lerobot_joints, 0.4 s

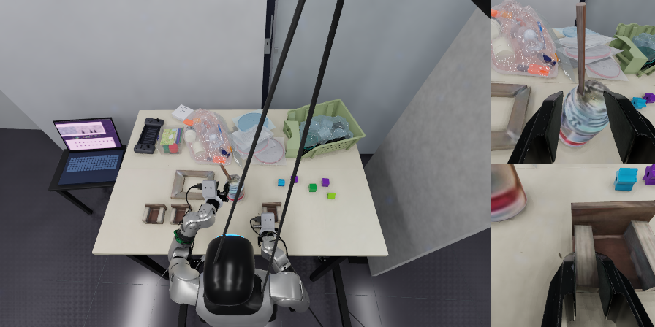R joints -1 -18 23 -32 30 39 -36, 302 -107 27, 91 2 -42, 2 -100 1, 17. L joints -42 26 -9 -27 -82 53 57, 373 62 180, 93 -25 -29, -17 -95 26, 37. Camera -97 -40 1034, 55 1 -84, 0 -100 -1
{"right_j1.pos": -1.1, "right_j2.pos": -17.9, "right_j3.pos": 22.7, "right_j4.pos": -31.8, "right_j5.pos": 29.7, "right_j6.pos": 39.1, "right_j7.pos": -35.7, "right_grip.pos": 21, "left_j1.pos": -42.2, "left_j2.pos": 26.5, "left_j3.pos": -8.8, "left_j4.pos": -27.2, "left_j5.pos": -81.9, "left_j6.pos": 53.2, "left_j7.pos": 57.3, "left_grip.pos": 46}

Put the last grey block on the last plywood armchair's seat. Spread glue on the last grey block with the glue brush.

{"right_j1.pos": -1.2, "right_j2.pos": -17.4, "right_j3.pos": 24.6, "right_j4.pos": -32.3, "right_j5.pos": 29.6, "right_j6.pos": 38.9, "right_j7.pos": -35.7, "right_grip.pos": 0, "left_j1.pos": -42.2, "left_j2.pos": 26.5, "left_j3.pos": -8.8, "left_j4.pos": -27.2, "left_j5.pos": -81.9, "left_j6.pos": 53.2, "left_j7.pos": 57.3, "left_grip.pos": 48}
